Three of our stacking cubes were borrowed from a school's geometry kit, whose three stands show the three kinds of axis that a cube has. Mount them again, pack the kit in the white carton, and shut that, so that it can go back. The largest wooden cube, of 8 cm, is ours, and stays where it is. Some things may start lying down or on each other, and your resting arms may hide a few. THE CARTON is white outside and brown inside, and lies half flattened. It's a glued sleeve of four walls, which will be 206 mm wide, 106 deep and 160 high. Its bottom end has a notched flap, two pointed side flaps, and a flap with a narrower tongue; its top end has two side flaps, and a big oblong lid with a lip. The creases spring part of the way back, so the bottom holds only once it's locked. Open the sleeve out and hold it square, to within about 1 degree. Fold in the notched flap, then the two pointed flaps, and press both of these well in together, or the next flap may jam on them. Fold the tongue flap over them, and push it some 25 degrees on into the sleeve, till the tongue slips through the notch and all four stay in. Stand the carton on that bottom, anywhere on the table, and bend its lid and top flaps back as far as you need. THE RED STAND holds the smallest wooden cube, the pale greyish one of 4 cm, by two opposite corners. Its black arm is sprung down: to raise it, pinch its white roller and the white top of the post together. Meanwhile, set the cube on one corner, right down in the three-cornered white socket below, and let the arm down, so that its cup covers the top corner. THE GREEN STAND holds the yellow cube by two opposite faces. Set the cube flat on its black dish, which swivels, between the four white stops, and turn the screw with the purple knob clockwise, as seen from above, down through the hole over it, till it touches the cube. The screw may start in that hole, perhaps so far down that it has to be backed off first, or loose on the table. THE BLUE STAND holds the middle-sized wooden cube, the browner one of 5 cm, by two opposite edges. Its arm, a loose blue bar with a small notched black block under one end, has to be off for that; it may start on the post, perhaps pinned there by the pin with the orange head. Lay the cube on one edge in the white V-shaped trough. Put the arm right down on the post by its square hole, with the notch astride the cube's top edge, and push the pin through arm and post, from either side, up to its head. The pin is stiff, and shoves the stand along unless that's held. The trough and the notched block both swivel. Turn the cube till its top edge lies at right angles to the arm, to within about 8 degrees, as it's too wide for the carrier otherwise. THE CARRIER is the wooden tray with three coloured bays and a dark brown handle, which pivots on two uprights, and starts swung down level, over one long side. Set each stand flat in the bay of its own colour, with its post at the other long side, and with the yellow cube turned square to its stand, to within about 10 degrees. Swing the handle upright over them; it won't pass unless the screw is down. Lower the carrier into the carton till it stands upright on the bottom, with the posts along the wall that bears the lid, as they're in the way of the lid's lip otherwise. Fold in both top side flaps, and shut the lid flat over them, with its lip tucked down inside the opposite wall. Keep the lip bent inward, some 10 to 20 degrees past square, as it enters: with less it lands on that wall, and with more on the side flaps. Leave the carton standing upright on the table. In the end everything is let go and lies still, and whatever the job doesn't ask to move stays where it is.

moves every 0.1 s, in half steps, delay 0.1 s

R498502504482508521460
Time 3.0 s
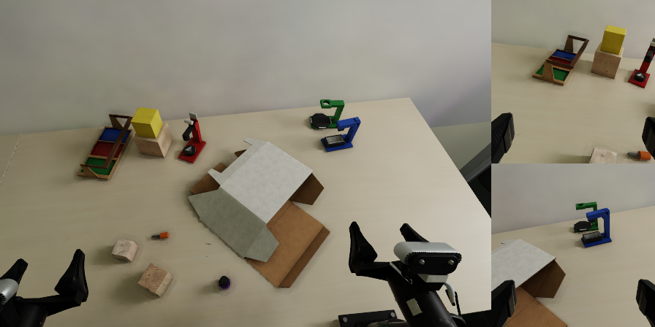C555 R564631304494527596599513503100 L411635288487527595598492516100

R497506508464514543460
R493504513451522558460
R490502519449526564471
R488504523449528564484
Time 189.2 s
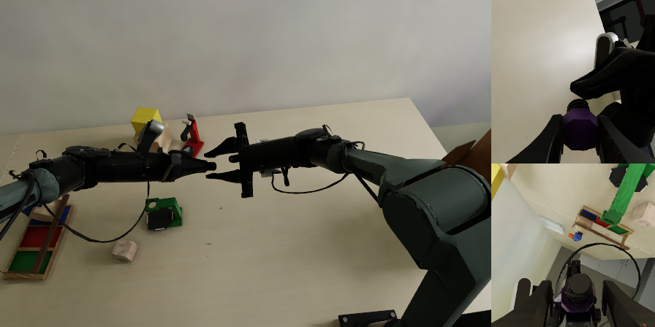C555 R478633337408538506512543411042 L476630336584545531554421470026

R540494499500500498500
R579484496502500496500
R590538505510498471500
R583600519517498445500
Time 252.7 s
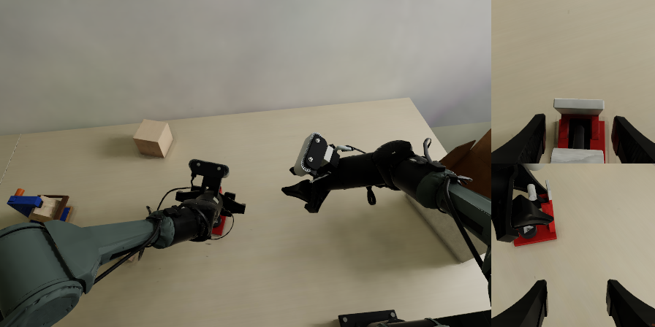C555 R523638333435570530539497592049 L481664337503577564598510485051

L514476505503500490500
L512484505503500492500
L507454483
L501424460
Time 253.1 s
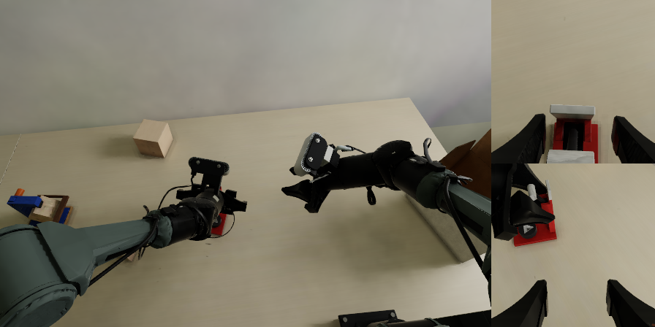C555 R523638333435570530539497592049 L483661337505576565599506485051

L482410454498492496519
L457420456494484496519
L416448477485460487509
L386468495480440480500
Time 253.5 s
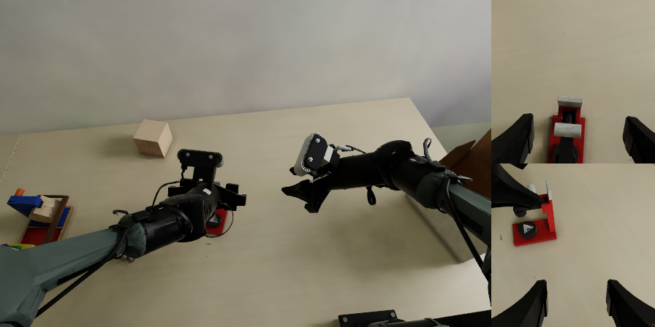C555 R523638333435570530539497592049 L480643331507575566600497493070

L366500499474428478500
L360524493470424477500
R457508511498490498512 L364556475466422479500
R416514521497482494512 L367580459463422481500
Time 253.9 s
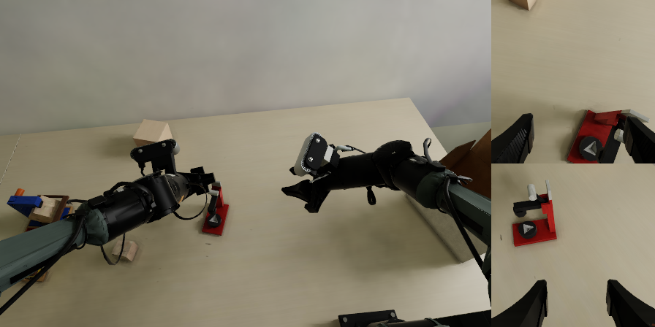C555 R522638333435570529538497592052 L462643332495582556595486529070

R382522522497476492506 L372592441461422483500
R370526517497476490500 L379594432461420483500
R359532505499476490500 L388588421463418485500
R354536496501478490500 L395586413463418485500
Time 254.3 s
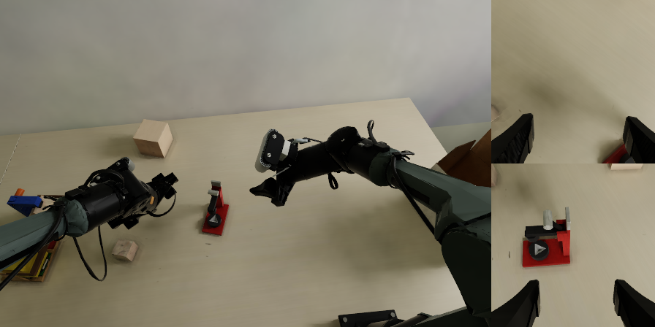C555 R499643335435574516522498597061 L441656324484593532566486574070

R404524494500486494500 L404582402463416487500
R456512500502494496500 L410578394461416487500
R494500505 L442554421472442494500
R503498508 L470532451482470499500
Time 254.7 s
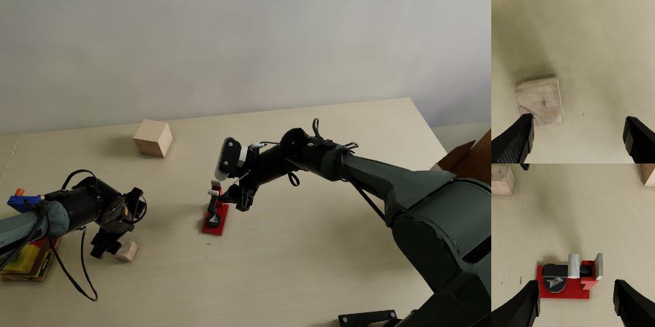C555 R486647333436576511515498599061 L427666311484598508527496596070

R503498506 L488516475490490501500
R503498506 L491512483492496503500
R502498504 L491512483492496503500
L491512483492498503500
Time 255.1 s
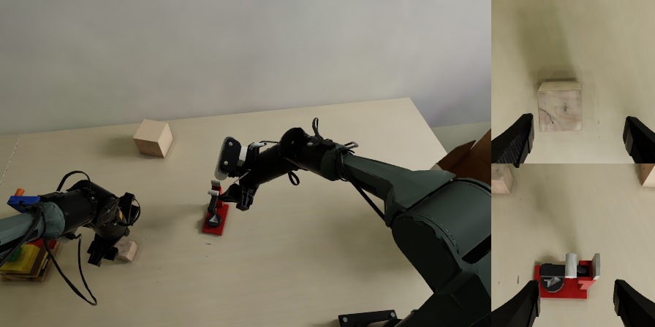C555 R486647334436576512515497599061 L426667310483598507524497597070

L493510485492498501500
L495508488
L497504494
L498502498
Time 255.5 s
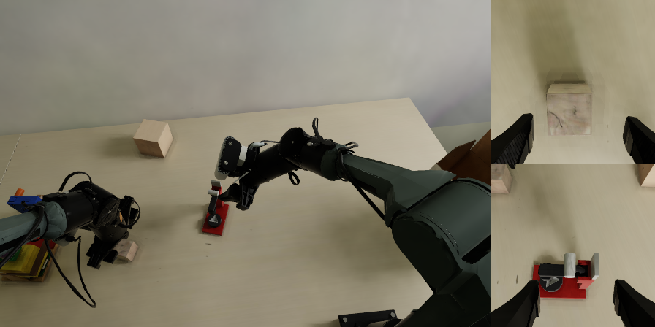C555 R486647334436576512515497599061 L425668308482598504523501597070

hold
hold
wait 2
R490512503 L498528494500496500500
R481520507500502500500 L499552488500492500500
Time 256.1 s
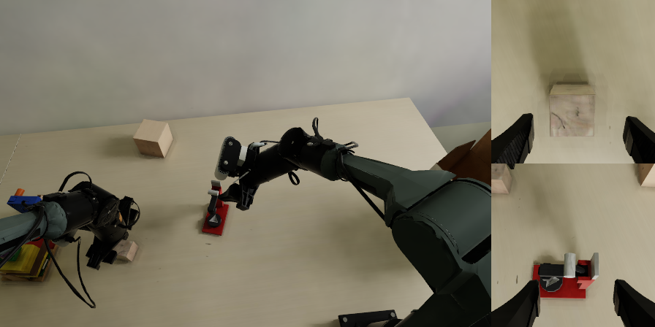C555 R486647334436576512515497599061 L425669308482598503523502597070

R482522505 L501548490502492500500
R476528504 L500544504506494500500
R472530504 L497538512506498500500
R476524504 L497530510
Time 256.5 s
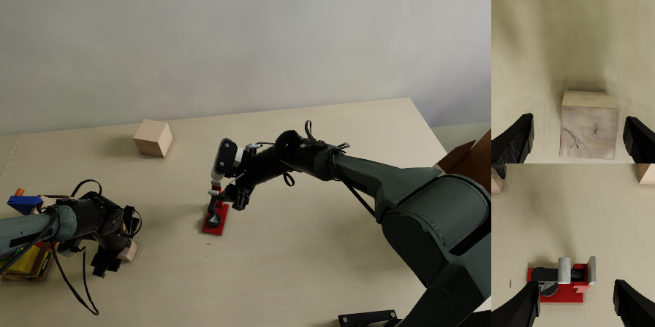C555 R484651336437576514517497598061 L425678305482598500518503598070

R476522502 L499516508
R478520502498500502500 L499504508
R478520502 L500502506
R482518501 L500500506
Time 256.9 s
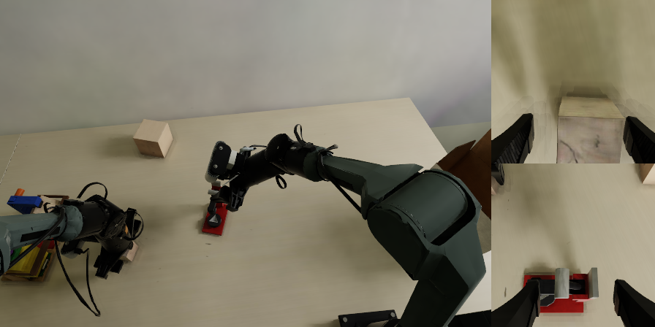C555 R481654337437576513517497598061 L425679305482598500518503598070

R486512499 L500500506
R490508497 L500500506
R494504498 L500500504502500500460
R494504498 L500500502502500500460
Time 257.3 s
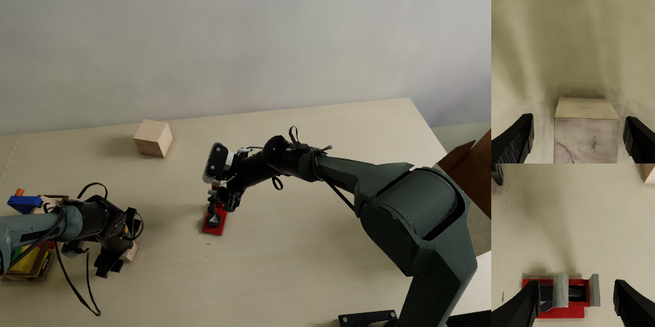C555 R480655337437576513518497598061 L425680306482598502519501598056

R494504496 L500500500500500500471
R494504498 L500500500500500500488
R496504498 L500500500500500500488
L500500500500500500488
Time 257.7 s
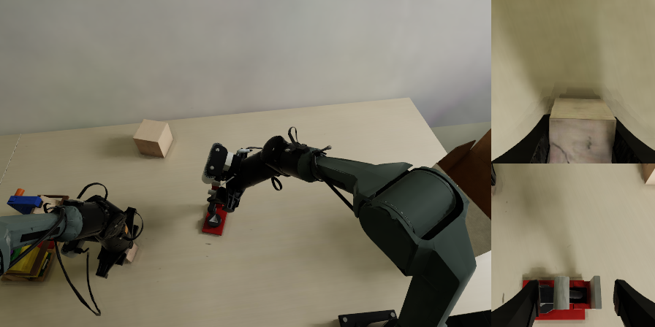C555 R479656337436576513517498598061 L425680306482598502518501598039

R498500498
R498500496
R500500500500502500484
R502500504500502500484
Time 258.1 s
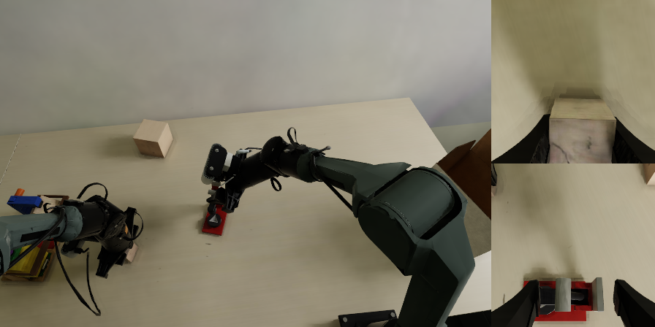C555 R479656337436576513517498599057 L425680306482598502518501598039

R503500508500502500486
R503500508500500500493
R505500510500500500490
R505500510500500500493
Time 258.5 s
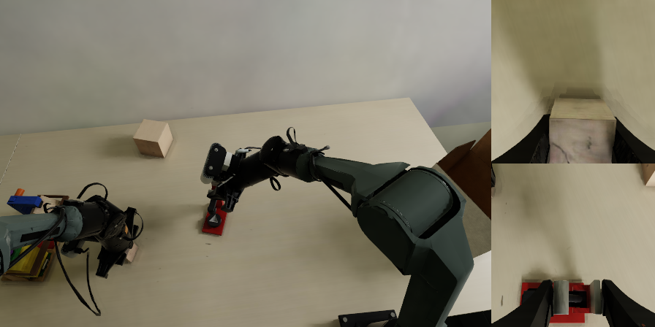C555 R478655338436576513517497598036 L425680306482598502518501598039

R505500510500500500491
R507500511500500500492
R507502507498500500488
R506502502498500498491
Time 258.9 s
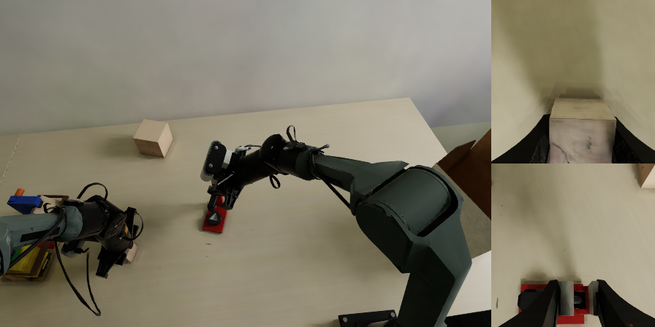C555 R478655339436575514518497598028 L425680306482598502518501598040

R506502500498500498495
R506504498
R504504498
R504502498
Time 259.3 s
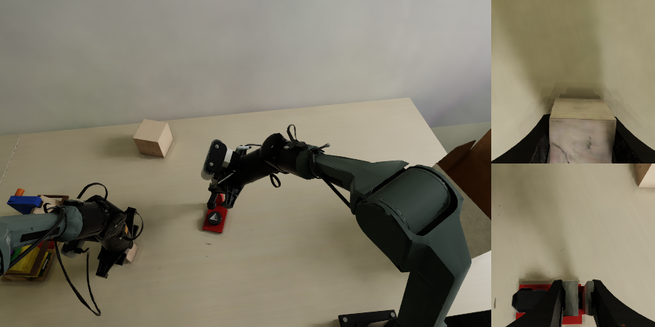C555 R479655340436575514518497598023 L425680306482598502518501598040

R502502498500498500488
R502502498500498500488
R500502496500498500493
R500502496500498500494
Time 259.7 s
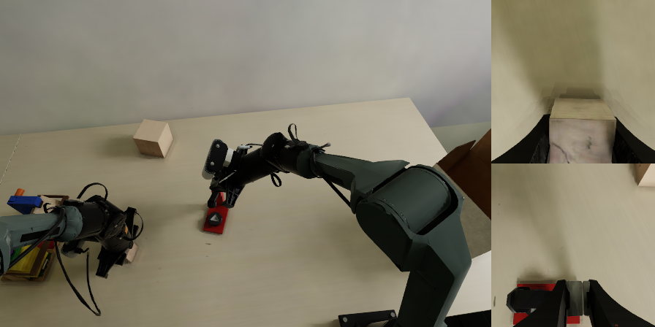C555 R479655340436576514518497598017 L424680306482598502518501598040

R500502496500500500494
R500502496500500500494
R500502496500500500504
hold
hold
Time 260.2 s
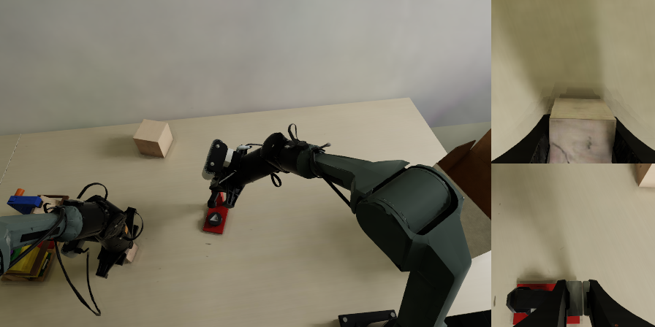C555 R479655340436576514518497598017 L424680306482598502518501598040

hold
hold
hold
hold
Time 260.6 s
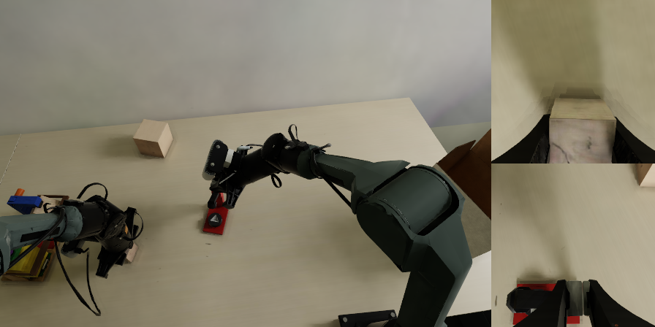C555 R479655339436576514518497598017 L424680306482598502518501598040

hold
L501476510504506498490
L502450520510512497490
L509448563526536496490
L516458600543556493490
L526460621555572494490
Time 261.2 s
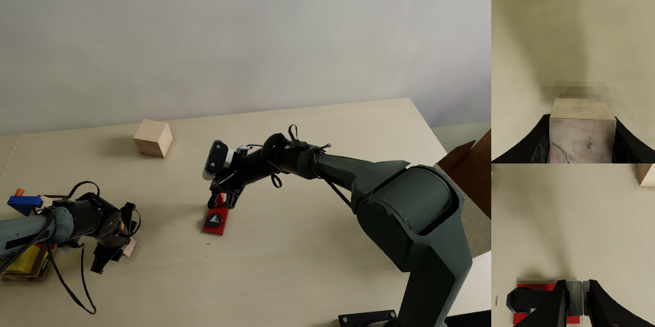C555 R479655339436576514518497598017 L424675310484598510528495596040

L537454631563580495490
L551448607560584497490
L561444585558584499490
L571448562556584499490
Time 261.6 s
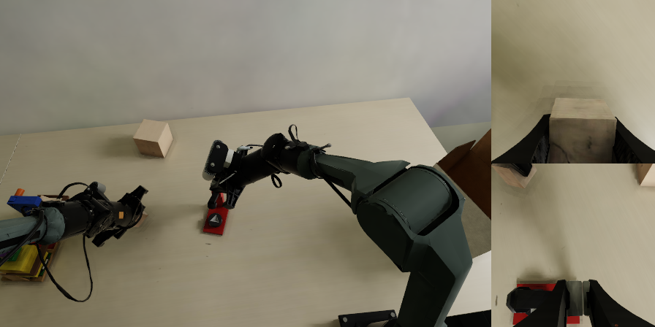C555 R479655339436576514518497598017 L430670328500590543564467569040

L576454548552584496490
L586468529549588494490
L591480513545588494490
L593496490541588491490
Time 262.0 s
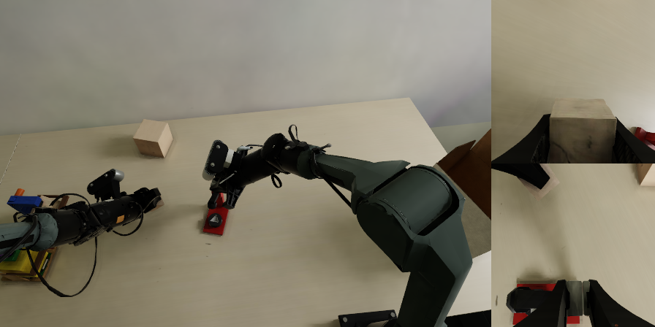C555 R479655339436576514518497598017 L443666334531574560586451515040

L594502474539588489490
L597494446540586481490
L596484426538584473490
L591484443530562474490
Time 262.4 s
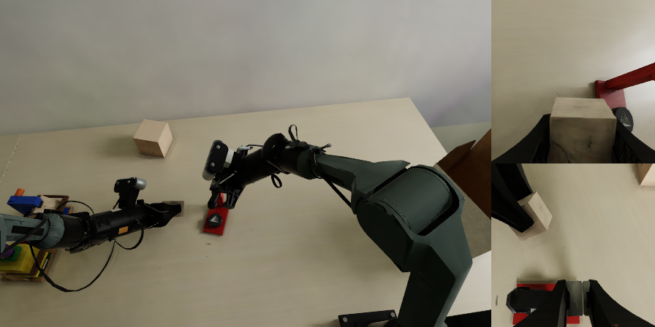C555 R479655339436576514518497598017 L457668326565559549576444466040

L587490471524542478490
L554492496515520485490
L531488509513508491490
L513484515510502495490
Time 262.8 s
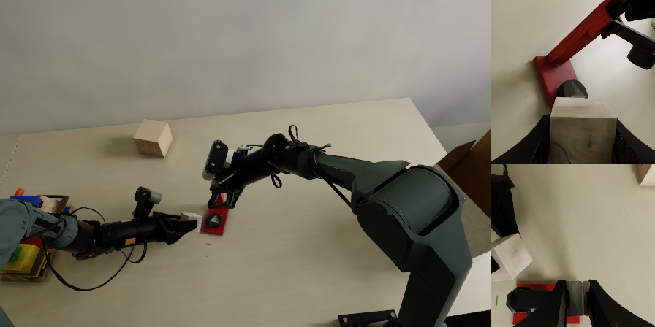C555 R479655339436576514518497598017 L466669320578549539563441450040

L509484515508500497490
L509484515508500497490
L509484515508500497490
L507486511506500497490
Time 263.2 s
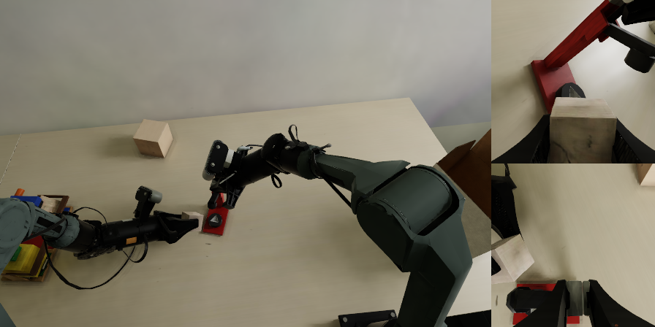C555 R479655339436576514518497598017 L467668321578548540563441449040

L505490506
L502496504
hold
hold
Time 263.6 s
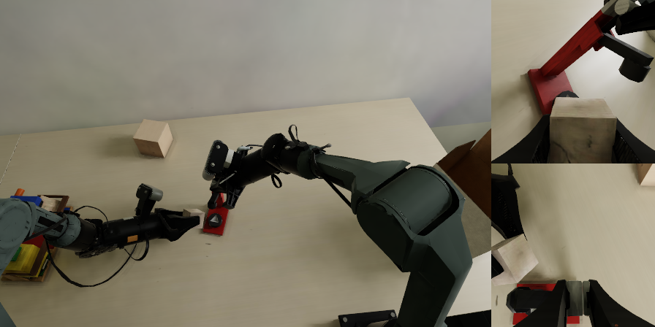C555 R479655339436576514518497598017 L467667322578547541562442448040

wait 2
L518506503
L536510507
L547514510
L547516512498496502490
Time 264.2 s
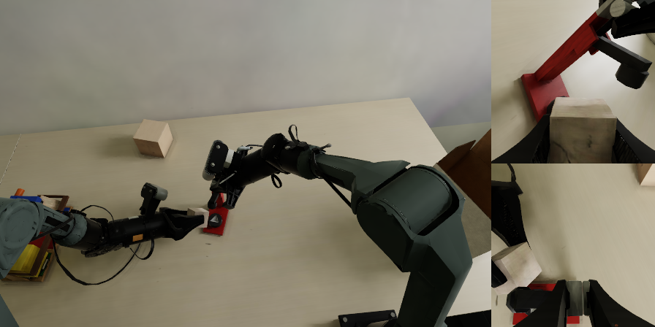C555 R479655339436576514518497598017 L472668323579546541561441447040

L529514510
L521512512
L519512514
L521510512
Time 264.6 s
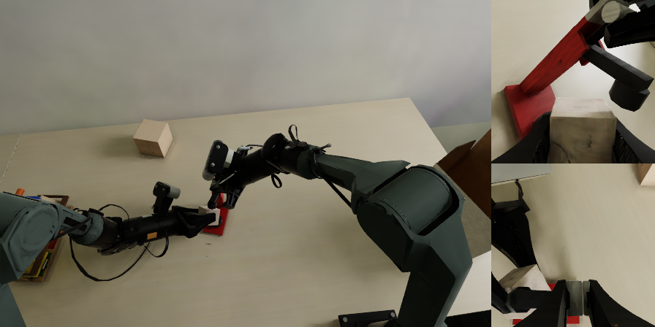C555 R479655339436576514518497598017 L478668325578545542562442447040

L513510507
L504510504
L498510502
L498510500
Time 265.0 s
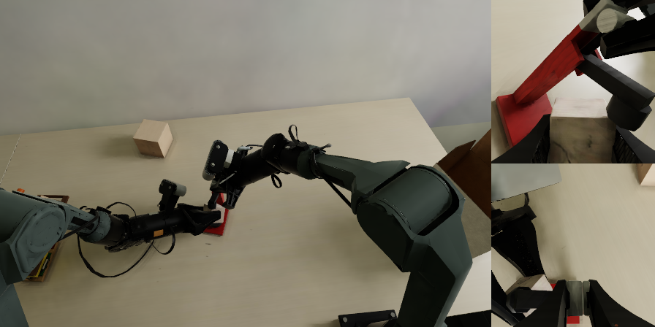C555 R479655339436576514518497598017 L480668326578545542562442447040

L498510498
L498516500
L496520500
L498518500
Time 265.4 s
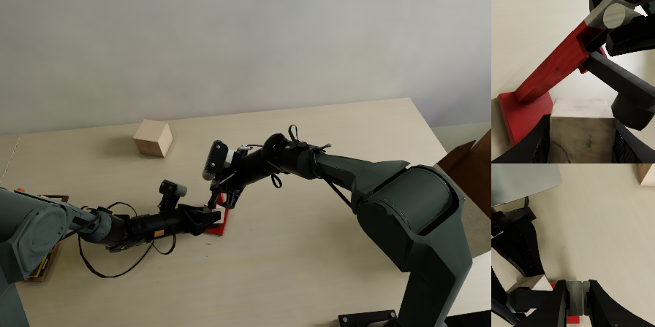C555 R479655339436576514518497598017 L480670326578547542563441449040

L498516500
L500514502
L500514500
L500510498
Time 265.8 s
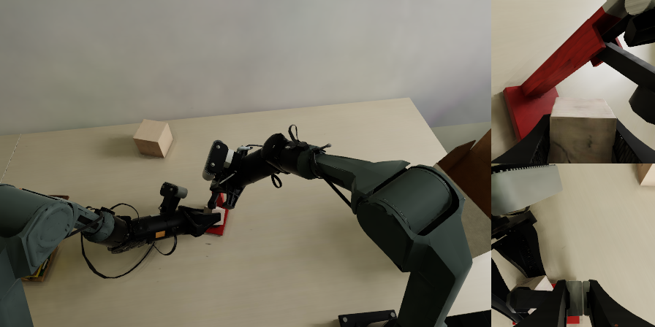C555 R479655339436576514518497598017 L480672326578547542563441449040

L498508498
L496508498
L496508498
L496508498
L496508498
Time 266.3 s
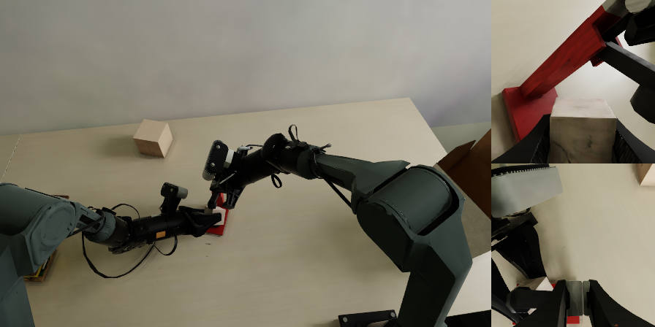C555 R479655339436576514518497598017 L480672327578546542563441449040

L496508498
L496508498
L498506498
L498506498
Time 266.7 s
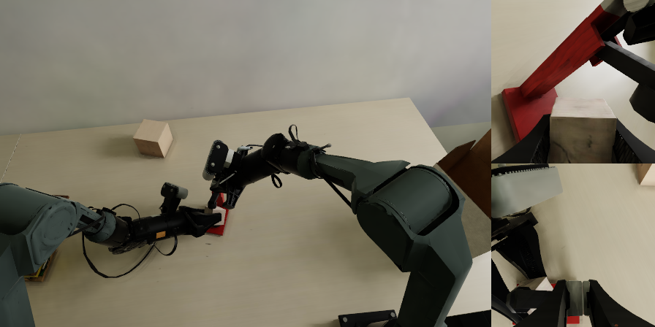C555 R479655339436576514518497598017 L480672327578546542562442448040

L496506498
L496506500
L498506500
L498506498
L498504498500500502514
L498504500500500502514
L498502500500500502509
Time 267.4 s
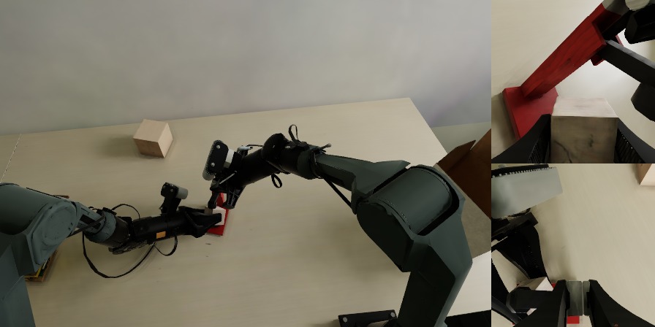C555 R479655339436576514518497598017 L479674326577548542564442449051

L502490500
L483478491
L467470483
L469470481
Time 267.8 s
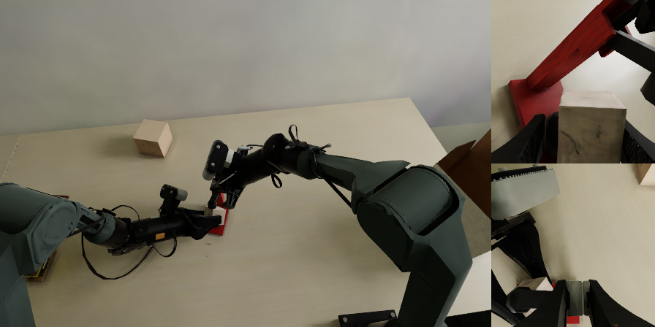C555 R479655339436576514518497598017 L477673325576548543564442450051

L473470484
L479470484
L479470484502504496500
L483472487502504496500
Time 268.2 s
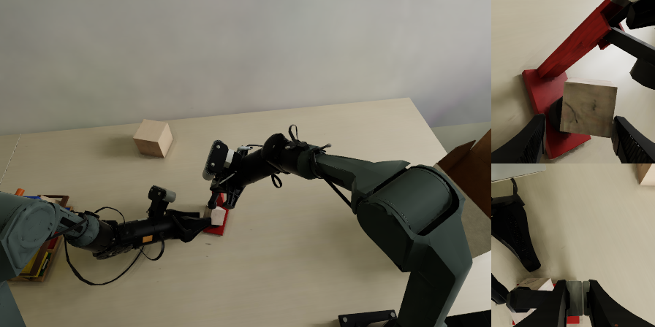C555 R479655339436576514518497598017 L472671323576549543565443450051

L487474489502504494500
L495478492502502494500
L500480494502502494500
R498500498 L506482497502502494500
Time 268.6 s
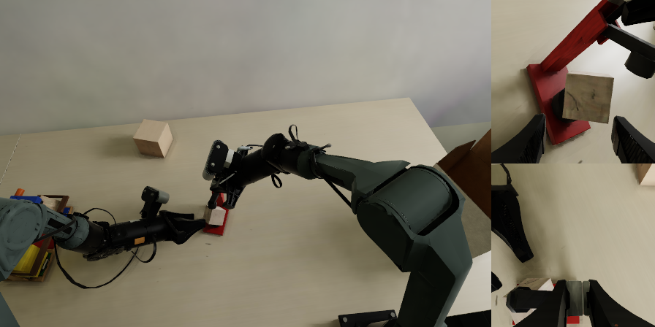C555 R479655339436576514518497598017 L470670321576549542565443450051

R498500494500500500514 L506482498502502494500
R499500492 L506482498502502494500
R499500490500500500496 L506482498502502494500
R499496492500500500490 L506486498
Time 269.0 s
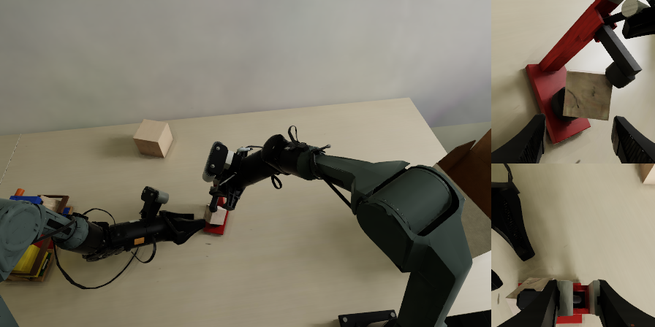C555 R479656338436576513517497598027 L470668321577548542564442450051

R497496492 L504490498
R497498490 L500496500
R497498490500500502506
R497496492500500502506
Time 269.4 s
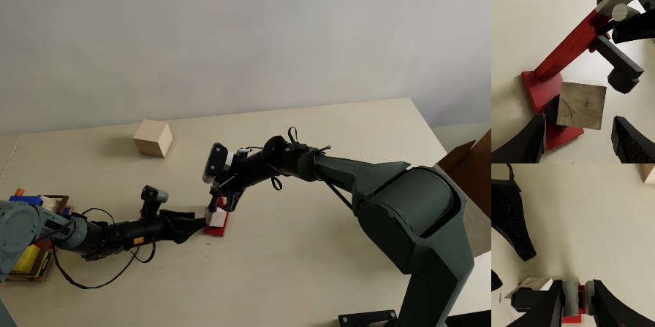C555 R479656337437576513517497598025 L470667321578547542563442449051

R497496494
R496494498
R496494500
R496494500
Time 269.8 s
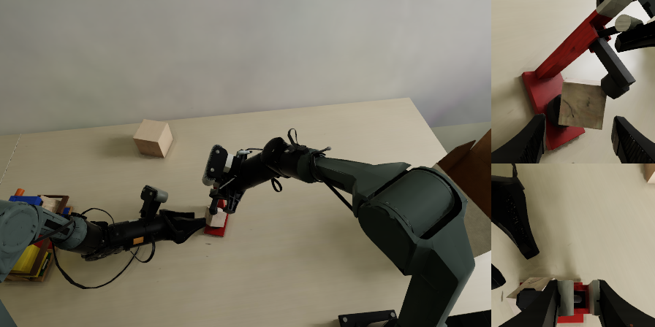C555 R479656337437576513516497599030 L470667321578547542563441449051

R496494500
R496494500
R496494500
R498494500
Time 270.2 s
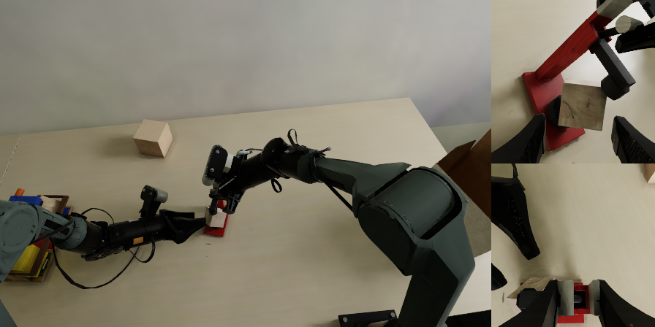C555 R479656336436576513517497599030 L470667321578547542563441449051

R498496502
R500496502500502500507
R500496502500502500507
R500496502
